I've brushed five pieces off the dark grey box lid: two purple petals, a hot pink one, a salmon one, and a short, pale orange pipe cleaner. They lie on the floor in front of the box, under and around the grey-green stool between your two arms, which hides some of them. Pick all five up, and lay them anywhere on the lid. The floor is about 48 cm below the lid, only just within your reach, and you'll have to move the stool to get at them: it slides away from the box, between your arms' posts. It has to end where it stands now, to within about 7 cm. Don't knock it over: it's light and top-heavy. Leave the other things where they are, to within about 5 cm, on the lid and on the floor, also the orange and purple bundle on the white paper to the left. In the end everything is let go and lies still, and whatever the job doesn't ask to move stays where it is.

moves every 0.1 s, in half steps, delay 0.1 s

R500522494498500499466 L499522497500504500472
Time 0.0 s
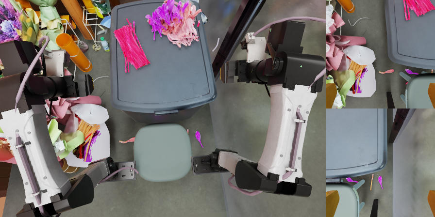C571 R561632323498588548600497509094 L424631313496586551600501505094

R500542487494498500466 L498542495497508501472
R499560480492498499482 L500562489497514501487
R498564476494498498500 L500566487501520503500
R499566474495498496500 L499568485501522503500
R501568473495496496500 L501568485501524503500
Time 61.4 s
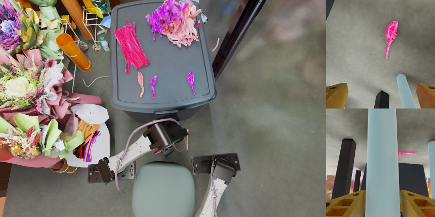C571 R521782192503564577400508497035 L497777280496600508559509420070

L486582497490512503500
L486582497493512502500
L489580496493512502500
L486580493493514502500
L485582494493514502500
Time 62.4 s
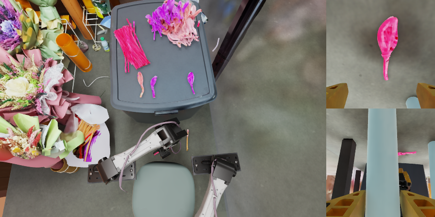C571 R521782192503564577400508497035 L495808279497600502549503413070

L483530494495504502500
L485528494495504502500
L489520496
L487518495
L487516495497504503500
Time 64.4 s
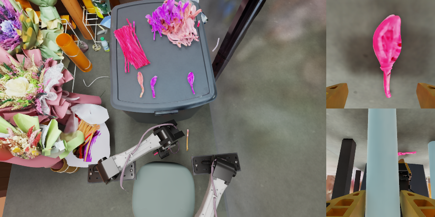C571 R521782192503564577400508497035 L493818278497600500545501411070

hold
hold
L499506497500500500485
L501512496502500501485
L501520496502500501493
L504522495
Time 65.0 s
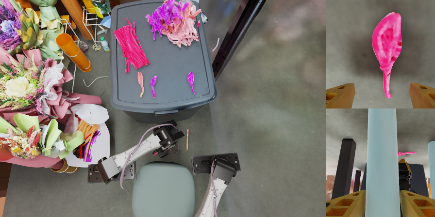C571 R521782192503564577400508497035 L492819277497600499545501411056

L506522496
L506520496
L506520496
L506520496
L506520496
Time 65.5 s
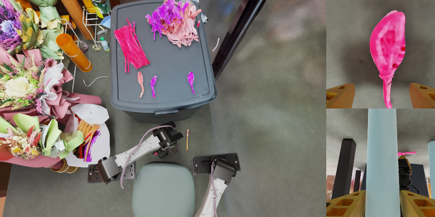C571 R521782192503564577400508497035 L492824277497600499545501411056

L508518496504498501500
L508512496
L510512497
L507514498
L507512498
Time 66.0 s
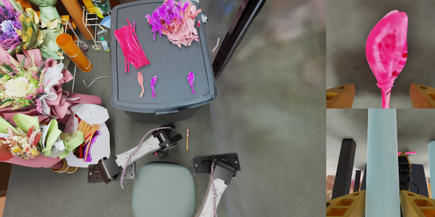C571 R521782192503564577400508497035 L492827277497600499545501411056

L505510498
L507508498
L509506499
L507504498
L509504499
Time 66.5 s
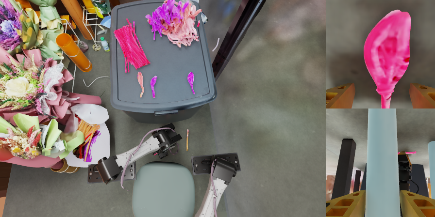C571 R521782192503564577400508497035 L492828277496600499545501411056

L507504498
L507504498
L507504498
L507504498
L507504498
L507504498503500499460
L507504498503500499460
L504504501504500501467
L502504501506500502480
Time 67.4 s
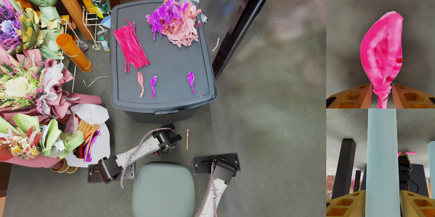C571 R521782192503564577400508497035 L493828276497600498545499411020

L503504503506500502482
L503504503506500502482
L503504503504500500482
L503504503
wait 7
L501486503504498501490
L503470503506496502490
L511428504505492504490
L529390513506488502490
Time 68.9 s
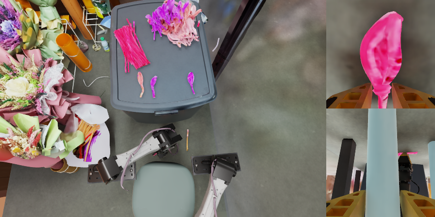C571 R521782192503564577400508497035 L488826273492600496547500412019

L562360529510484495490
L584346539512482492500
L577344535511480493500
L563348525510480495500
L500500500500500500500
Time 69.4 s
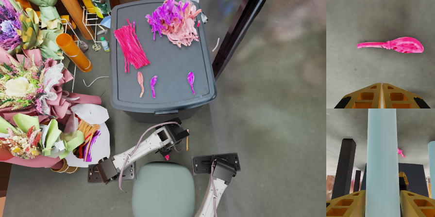C571 R521782192503564577400508497035 L497797277493600498555502417000

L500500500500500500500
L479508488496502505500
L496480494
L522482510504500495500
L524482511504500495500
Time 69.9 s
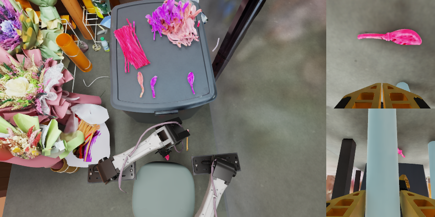C571 R521782192503564577400508497035 L494800275490599496555502417000

L522482510504502495500
L524484511504496495540
L522486510504490495540
L517496506504476495540
L514504503506466496537
L514510503506456496526
L512516502506448496508
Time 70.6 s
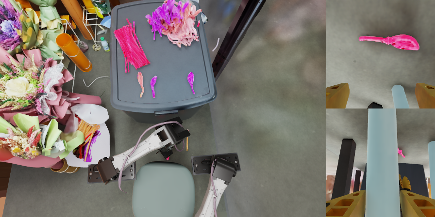C571 R521782192503564577400508497035 L496799276491600497563503423071

L513522500506446496500
L508528496506444496500
L497534490503442497500
L494534487503442499500
L494534487502444501500
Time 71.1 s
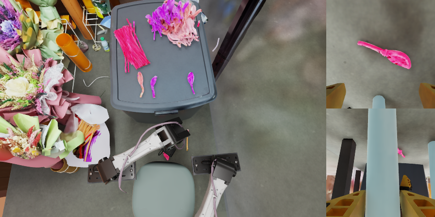C571 R521782192503564577400508497035 L498802278495600500587504450075

L500532489503444499500
L502532490503444497500
L500532487503442497500
L497532486503442499500
L497532486503444499500
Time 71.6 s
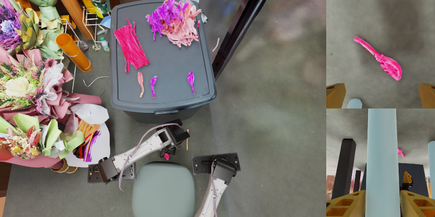C571 R521782192503564577400508497035 L500806277497600501598503482075

L496532488504444500500
L498532489504444500500
L495532490504442500500
L495532492505442498500
L492532493507444498500
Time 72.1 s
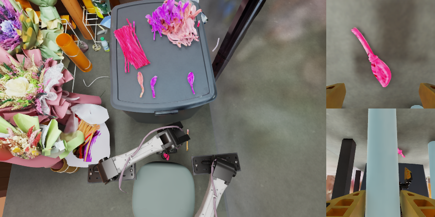C571 R521782192503564577400508497035 L501809276499600503599500516075

L490532492506446500500
L489526494506458502500
L489526494506460502500
L491526495506458500500
L489526494506462502500
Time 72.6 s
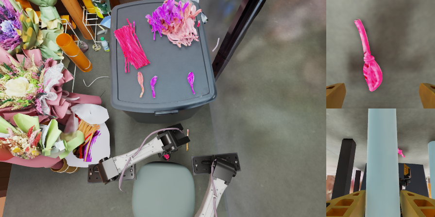C571 R521782192503564577400508497035 L502813275500600504591498542075

L485522494506468502500
L484518496505480504500
L485516494505488504500
L487516495503494503500
L485514494
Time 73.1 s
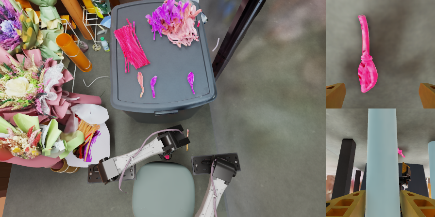C571 R521782192503564577400508497035 L503814275500600506585497553075

L483514494
L485512494
L492508497
hold
L503500503
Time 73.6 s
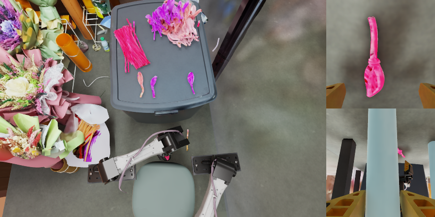C571 R521782192503564577400508497035 L500816274497600506584499554075

hold
hold
hold
L497510497
L494520493499502502500
L490528492
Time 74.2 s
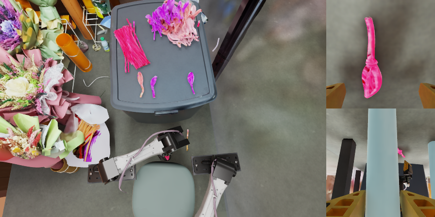C571 R521782192503564577400508497035 L501817275498600507584498554075

L487530489497502503500
L486526491496502505500
L490522492
L493520491
L489520490495504502500
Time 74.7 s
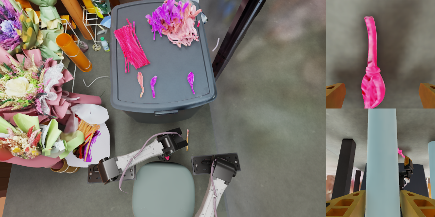C571 R521782192503564577400508497035 L500822274498600507584498554075

L487522489494504504500
L487520489494502504500
L493514491
L495514492
L496514494
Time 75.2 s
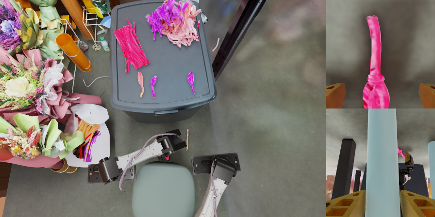C571 R521782192503564577400508497035 L499826274497600507584499554075

L495514492
L491512490
L491512490
L493508491
L492504493
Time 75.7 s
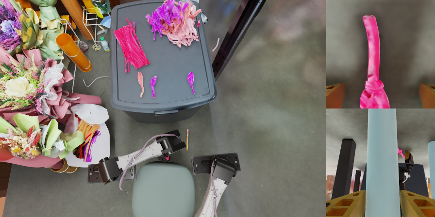C571 R521782192503564577400508497035 L499828274497600507584499554075

L494502493
L495502492
L495502492
L494502493
L494502493
L494502493
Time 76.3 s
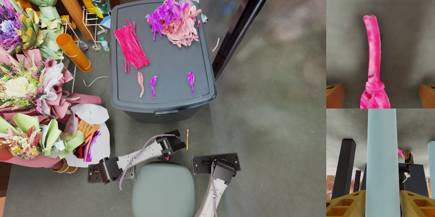C571 R521782192503564577400508497035 L499828273497600506585500553075

L496502494
L495502496
L495502496
L495502496499500502460
L495502496499500502460
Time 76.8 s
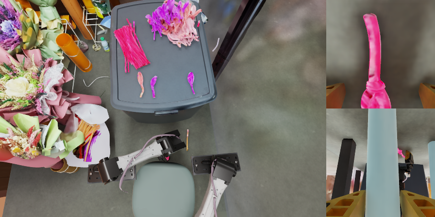C571 R521782192503564577400508497035 L499828273497600505585500553054

L492502497499500502460
L491502497499500502464
L491502497499500502476
L491502497499500502479
L491502497499500502479
